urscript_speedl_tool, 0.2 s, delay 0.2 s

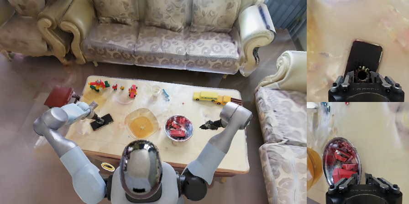R 360 1209 532, -59 79 15, 77 61 -19, 17. L -398 1297 627, 18 97 19, 74 0 -68, 41. Camera 1331, 1 85 53, 100 -1 0

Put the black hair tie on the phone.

speedl(in_tool([0.000, 0.000, 0.000, 0.00, 0.00, 0.00]), a=5) # right
rq_move(210) # right
speedl(in_tool([-0.008, -0.010, 0.019, 0.00, 0.00, 0.00]), a=5) # left
rq_move(178) # left
